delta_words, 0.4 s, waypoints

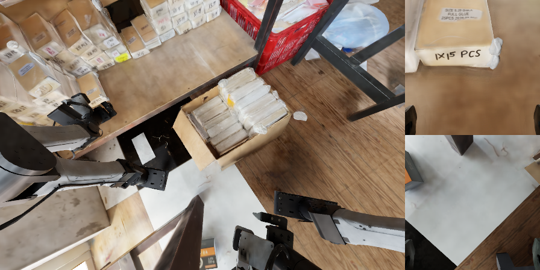R 107 435 -168, -32 95 6, 25 2 97, 98. L -524 514 279, -38 56 74, 89 -2 46, 98. Camera 777, -8 96 27, 100 9 0

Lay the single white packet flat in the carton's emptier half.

R left 12 down 27 near 44 tipaway 1 ccw 5 tipleft 1 L left 7 up 12 away 7 tipaway 2 cw 1 tipleft 2
